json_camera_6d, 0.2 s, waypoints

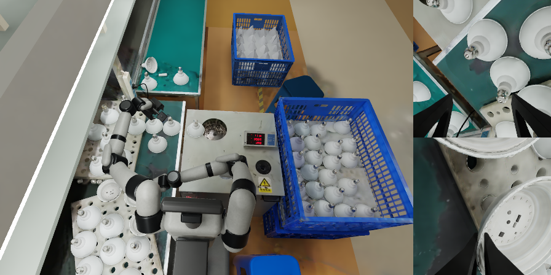R -305 295 1178, -46 51 73, -89 -22 -41, 6. L -274 -136 1299, 20 26 95, -66 75 -7, 60. Camera 1354, 2 -51 -86
{"right": {"position": [-0.305, 0.295, 1.178], "rotation": [0.044, 0.830, -0.556, -0.886, -0.225, -0.405], "gripper": 0.006}, "left": {"position": [-0.274, -0.136, 1.299], "rotation": [0.726, 0.608, -0.320, -0.658, 0.750, -0.066], "gripper": 0.060}}

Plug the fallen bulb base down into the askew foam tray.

{"right": {"position": [-0.306, 0.299, 1.184], "rotation": [0.046, 0.826, -0.562, -0.885, -0.227, -0.406], "gripper": 0.000}, "left": {"position": [-0.274, -0.136, 1.299], "rotation": [0.726, 0.609, -0.319, -0.658, 0.750, -0.066], "gripper": 0.060}}
